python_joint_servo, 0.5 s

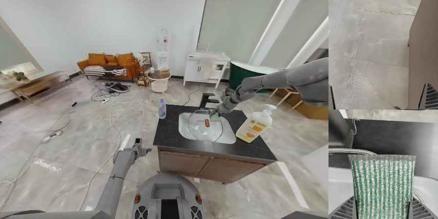R joints 48 -39 -149 -48 130 -39 11, 657 -425 35, 34 8 -94, -3 -100 -10, 69. L joints 66 0 1 -103 -1 56 -1, 447 211 -182, 51 -3 -86, -1 -100 3, 119. Base. Camera 52 26 640, 75 0 -66, 0 -100 0
right.servo_j([0.831, -0.685, -2.595, -0.835, 2.272, -0.673, 0.199])
right.gripper.move(0.069)
left.servo_j([1.160, -0.007, 0.011, -1.794, -0.012, 0.969, -0.010])
left.gripper.move(0.119)
base.move(0.000, 0.000, 0.000)

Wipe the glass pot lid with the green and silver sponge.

right.servo_j([0.807, -0.669, -2.592, -0.803, 2.272, -0.675, 0.212])
right.gripper.move(0.066)
